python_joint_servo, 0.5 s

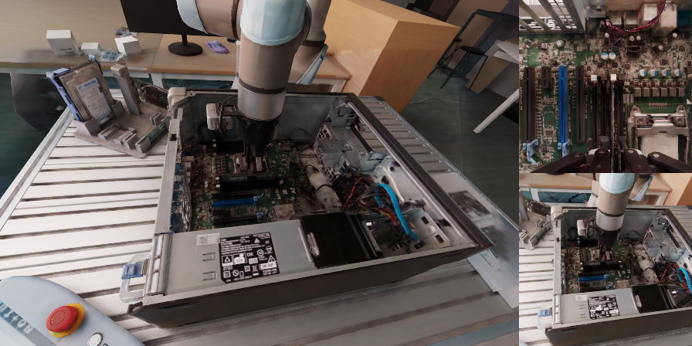R joints 60 -90 135 -137 -89 -118, 392 -72 54, 0 0 -100, -100 1 0, 10. Camera 693 -158 410, -63 23 -75, 20 97 13
arm.servo_j([1.053, -1.564, 2.365, -2.389, -1.553, -2.068])
arm.gripper.move(0.010)

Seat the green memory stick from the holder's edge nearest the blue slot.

arm.servo_j([1.051, -1.623, 2.335, -2.304, -1.552, -2.070])
arm.gripper.move(0.018)
